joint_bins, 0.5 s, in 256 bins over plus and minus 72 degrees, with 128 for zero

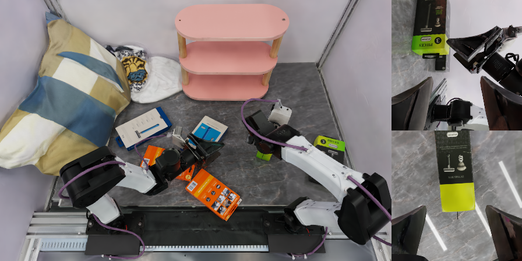R joints 34 71 50 -46 38 51, 257 -232 130, 61 -33 -72, -45 -89 3, 85. L joints -56 93 23 65 -6 -84, 219 -51 153, 64 -76 -9, -2 -13 99, 67. Camera -175 -3 944, 51 3 -86, 0 -100 -3

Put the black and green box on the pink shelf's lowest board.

128 128 128 128 129 128 255 128 128 128 127 128 128 200
